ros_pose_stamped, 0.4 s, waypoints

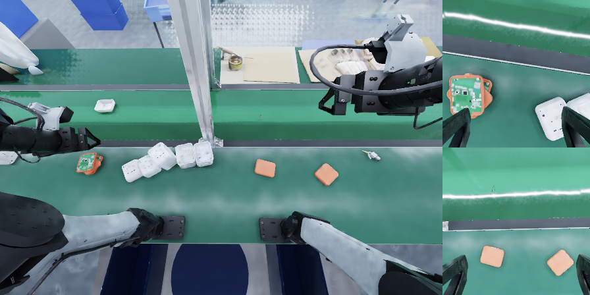R 274 -273 312, 50 1 -87, 1 -100 -1, 98. L 247 460 149, 37 5 -93, 18 -98 1, 85. Camera 52 -1 554, 42 1 -91, 2 -100 -1
right_pose: {position: {x: 0.2736, y: -0.2733, z: 0.3122}, orientation: {x: -0.966, y: -0.001, z: -0.258, w: 0.006}}
right_gripper: {position: 0.0982}
left_pose: {position: {x: 0.2466, y: 0.4603, z: 0.1488}, orientation: {x: -0.977, y: -0.088, z: -0.192, w: 0.010}}
left_gripper: {position: 0.0846}

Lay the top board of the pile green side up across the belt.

left_pose: {position: {x: 0.2352, y: 0.5077, z: 0.1034}, orientation: {x: -0.976, y: -0.080, z: -0.204, w: 0.003}}
left_gripper: {position: 0.0842}
